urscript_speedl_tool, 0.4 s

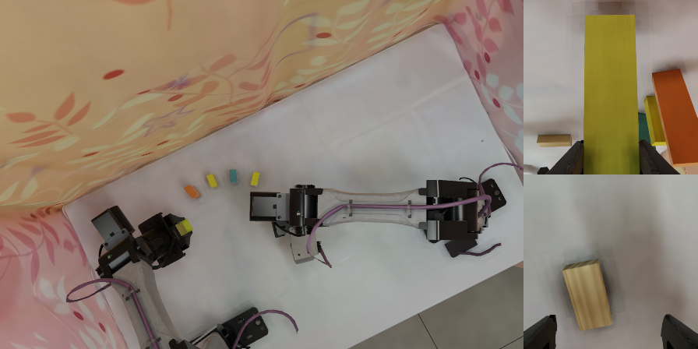R 69 1153 -27, -2 99 -17, -97 -6 -24, 60. L -175 1130 -43, 41 86 29, -50 -5 87, 28. Camera 1227, 0 100 6, 100 0 0

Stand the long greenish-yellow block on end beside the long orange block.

speedl(in_tool([0.006, 0.007, 0.010, -0.01, -0.42, -0.29]), a=5) # right
rq_move(84) # right
speedl(in_tool([0.007, 0.046, -0.013, -0.39, -0.42, -0.45]), a=5) # left
rq_move(210) # left
